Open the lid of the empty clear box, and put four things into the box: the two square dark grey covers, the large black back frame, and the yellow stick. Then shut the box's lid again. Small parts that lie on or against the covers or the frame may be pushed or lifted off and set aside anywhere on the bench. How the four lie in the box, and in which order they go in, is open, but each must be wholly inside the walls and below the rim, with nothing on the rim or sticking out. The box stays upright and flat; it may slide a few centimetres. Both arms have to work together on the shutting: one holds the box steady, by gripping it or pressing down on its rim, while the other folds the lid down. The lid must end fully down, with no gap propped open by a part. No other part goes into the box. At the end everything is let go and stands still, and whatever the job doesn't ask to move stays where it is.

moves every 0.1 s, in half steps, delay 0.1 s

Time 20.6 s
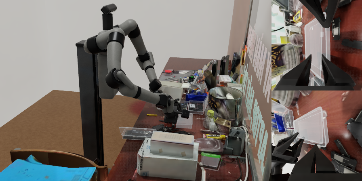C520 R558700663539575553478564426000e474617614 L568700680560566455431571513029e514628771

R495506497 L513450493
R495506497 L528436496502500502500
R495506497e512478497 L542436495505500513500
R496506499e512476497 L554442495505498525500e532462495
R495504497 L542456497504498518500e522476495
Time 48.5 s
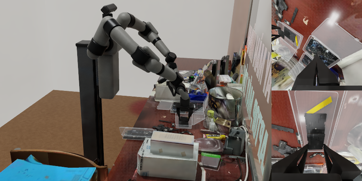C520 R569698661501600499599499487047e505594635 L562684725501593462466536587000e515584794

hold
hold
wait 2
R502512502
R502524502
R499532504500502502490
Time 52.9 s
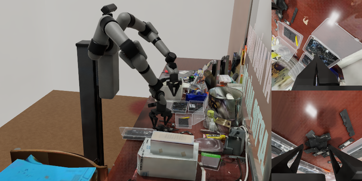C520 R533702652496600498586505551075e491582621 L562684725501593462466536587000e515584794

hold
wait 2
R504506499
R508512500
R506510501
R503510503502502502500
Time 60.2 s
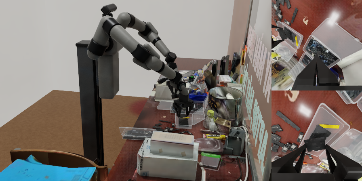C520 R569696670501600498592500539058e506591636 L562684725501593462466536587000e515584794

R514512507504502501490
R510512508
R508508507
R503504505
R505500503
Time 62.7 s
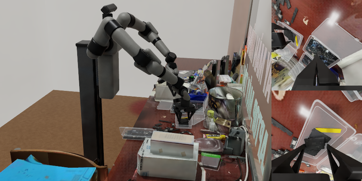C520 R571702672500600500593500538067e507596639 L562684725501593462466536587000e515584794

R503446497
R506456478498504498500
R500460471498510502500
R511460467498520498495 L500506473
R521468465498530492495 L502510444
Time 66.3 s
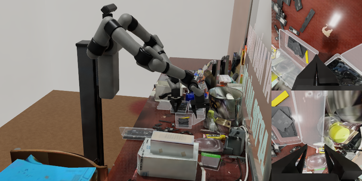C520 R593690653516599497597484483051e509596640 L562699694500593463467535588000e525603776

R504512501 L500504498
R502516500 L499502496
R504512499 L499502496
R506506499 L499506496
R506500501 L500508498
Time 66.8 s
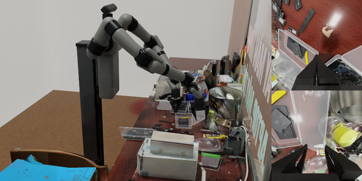C520 R592693653516599497597484483051e509597641 L562700694500593463467535588000e525604776

R506498501 L498506498
R506498499 L496506501
R506498499 L494506501
L494506501
L494506501
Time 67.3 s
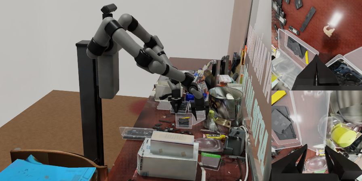C520 R593693653517598497597483483051e509598641 L562700694501593462467536587000e525604775

L494506501
L496504501
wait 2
L500504500
L500504500
L498504502
L497504505
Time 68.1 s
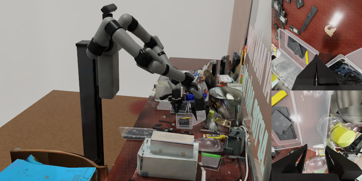C520 R593693653517598497597482483051e509597641 L563700693501592462466536587000e525604775

L497504505
L497504503
L497504503
L497504503
L497504503
L497504503
R488490503500500500493 L497504503
R478478505500500500493 L497504503
R464466506500498498481 L497504503
R457462499499500494485 L497504503
R444470496497502486484 L497504505
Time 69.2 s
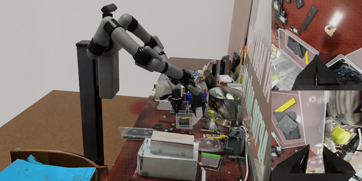C520 R589688656520598498597480484032e506594636 L563700693501592462467536587000e525604775

R438476495493502479492 L497504505
R434492496494502473500 L497504503
R438504497493502469500 L497504503
R447514493493502467500 L497504503
R453522498493500469500 L497504503
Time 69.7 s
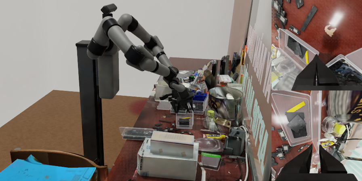C520 R577683658547588493587453485019e495593624 L563700693501592462467536587000e525604775

R457530499495500466500 L497504505
R455536501495500466500 L497504505
R449552501494502473500 L497504503
R449562503495502475500 L497504503
R462558504496500482500e459578499 L497504503
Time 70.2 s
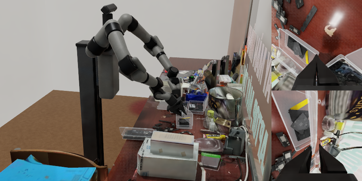C520 R569689658569571489570430487019e488603620 L563700693501592462467536587000e525604775

R469556500498500492500e459570501 L497504505
R471536496 L497504505
R470518502 L497504503
R474504502 L497504503
R476498501501500504500e471514488 L497504503
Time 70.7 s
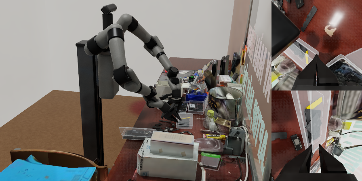C520 R563697659574566488565425488019e482615620 L563700693501592462467536587000e525604775

R480502500502500520488e481500486 L497504503
R483508497505502534488 L497504505
R505500493503502526488 L497504503
R513500495501500516500 L497504503
R510510498503500514500 L497504503
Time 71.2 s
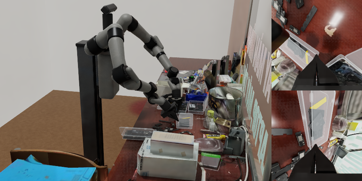C520 R561697659564576489575435487000e481613619 L563700693501592462467536587000e525604775

R506512501503500512500 L497504505
R506510501502500508500 L497504505
R504514501 L497504505
R498516500 L497504503
R496510501 L497504503
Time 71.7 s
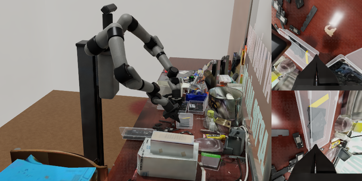C520 R564699658560580489578439487000e484612620 L563700693501592462467537587000e525604775

R494508501 L497504503
R494508501 L497504503
R494508501 L497504503
R494508501 L497504505
R494508501 L497504503
R494508501 L497502503
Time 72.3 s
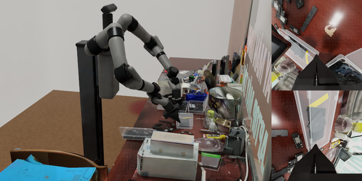C520 R564699658559580489579440487000e483610618 L563700693501592462467537587000e524602777

R494508501 L497504503
R488472492503500505514 L496468511500500500514
R483438485506500511508 L494434522500500500506
R475416460510498516521 L488416541500500500520
R468420437509498523514 L497410552502500498514
R457428425510500527526 L493416561502500498529
R459428431512500526518 L480422561502500500521
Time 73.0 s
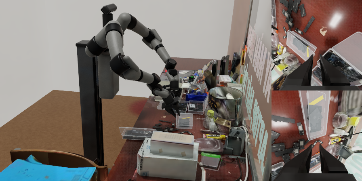C520 R557684650545589499588456483029e478596612 L559685703501592462466536587028e521592785

R475452460507500515510 L485450536500500500512
R495476478 L498474511
R497496503 L499490494
R495500507 L496490493
R495500507 L496490493
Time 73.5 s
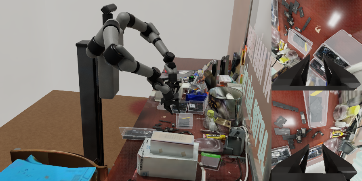C520 R555678644540592501590461481039e473586608 L558679708502593462466536587039e518585790

R495500507 L496492493
R495500505 L496494493
R497500503 L497494495
L497496497
hold
hold
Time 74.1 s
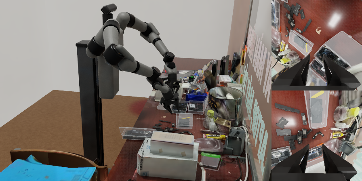C520 R554678645539592501590461481039e473586608 L557678707501592462466536587039e518585790

hold
hold
hold
hold
hold
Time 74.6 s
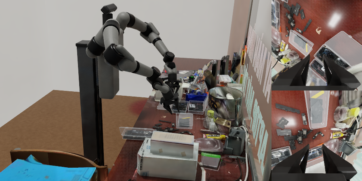C520 R554678645539592501590462481039e473586608 L557678707501592462466536587039e518585790

hold
hold
hold
hold
hold
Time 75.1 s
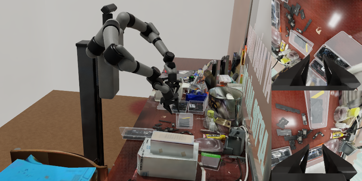C520 R554678645539592502590462481039e473586608 L557678707501592462466536587039e518585790

hold
hold
hold
hold
hold
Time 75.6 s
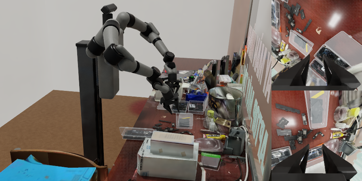C520 R554678645539592502590462481039e473586608 L557678707501592462466536587039e518585790

done
